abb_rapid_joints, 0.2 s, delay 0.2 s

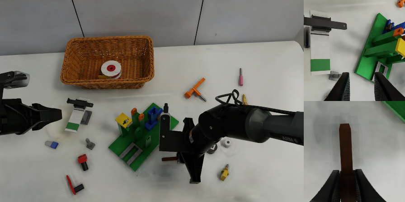R joints 42 96 -43 17 33 -61, 198 -82 48, 1 23 -97, 100 -6 -1, 14. L joints 16 75 -40 -54 56 52, 281 223 190, 42 -58 -70, -27 -81 52, 23. Camera -1 15 684, 52 -4 -85, -9 -100 0
T_ROB_R: MoveAbsJ [41.7,95.8,-43.1,17.3,33.5,-60.6], vmax, fine, tool0;
T_ROB_R: g_MoveTo 13.6;
T_ROB_L: MoveAbsJ [16.3,75.1,-40.3,-53.8,55.6,52.0], vmax, fine, tool0;
T_ROB_L: g_MoveTo 22.6;

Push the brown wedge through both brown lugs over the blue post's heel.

T_ROB_R: MoveAbsJ [38.6,97.4,-46.8,13.2,31.2,-40.7], vmax, fine, tool0;
T_ROB_R: g_MoveTo 0.0;
T_ROB_L: g_MoveTo 22.3;
